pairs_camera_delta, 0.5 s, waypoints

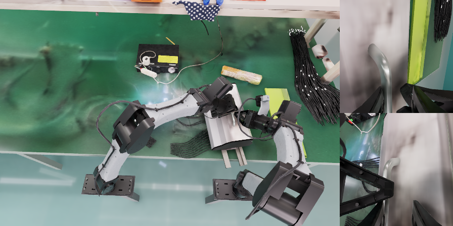R 292 6 810, -53 -30 80, 81 9 57, 29. L 265 -13 818, 74 17 65, 66 -38 -65, 30. Camera 865, 0 -47 -89

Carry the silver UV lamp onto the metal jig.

R: position x=+20 y=+15 z=-73 rotation rx=-2.2 ry=-5.3 rz=-0.4 grip=+15 | L: position x=-51 y=-27 z=-60 rotation rx=+2.4 ry=-3.1 rz=-3.3 grip=+15
